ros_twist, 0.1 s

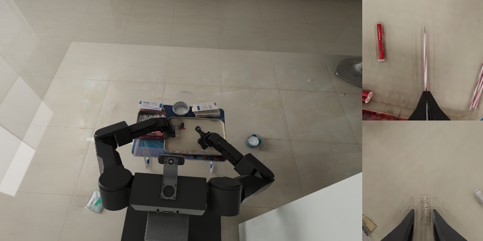R 425 -141 20, 33 38 -86, 76 -65 0, 21. L 437 35 53, 9 -33 -94, -97 -25 0, 1. Camera -180 -43 1248, 52 2 -85, 7 -100 1

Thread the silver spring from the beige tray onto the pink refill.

right_twist: {linear: {x: 0.004, y: 0.000, z: -0.014}, angular: {x: 0.00, y: 0.00, z: 0.00}}
right_gripper: {position: 0.022}
left_twist: {linear: {x: 0.000, y: 0.000, z: 0.000}, angular: {x: 0.00, y: 0.00, z: 0.00}}
left_gripper: {position: 0.000}
